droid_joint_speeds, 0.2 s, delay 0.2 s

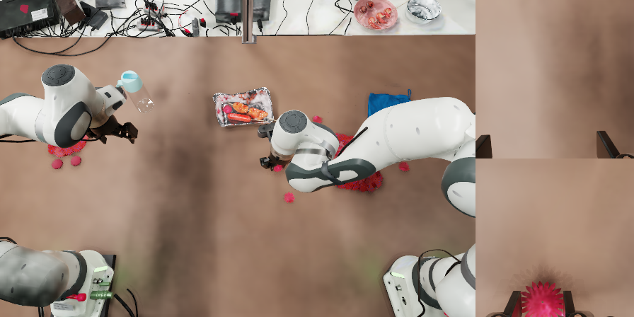R joints 27 28 19 -125 -20 152 46, 372 -106 32, 1 2 -100, 25 -97 -1, 37. L joints -14 -13 -2 -151 0 138 -17, 400 416 181, 0 0 -100, 1 -100 0, 87. Camera -2 4 1070, 36 3 -93, 2 -100 -2

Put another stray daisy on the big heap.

[-0.40, -0.42, 0.03, -0.39, 0.28, 0.03, -0.58, 1.00, 0.00, 0.00, 0.00, 0.00, 0.00, 0.00, 0.00, 0.00]
